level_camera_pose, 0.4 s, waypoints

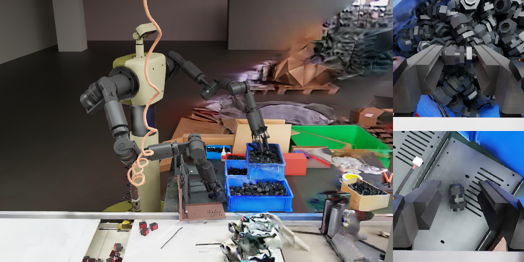R 79 880 1572, 26 91 33, 64 9 -76, 42. L 352 760 1816, 28 91 -29, -73 0 -69, 32. Camera 917, 0 34 94, 100 0 0
R520720643526591533564509424042 L588690704528591471427500431032

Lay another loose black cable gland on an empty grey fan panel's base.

R522707645530590532561508421042 L581677705527592471427500432000
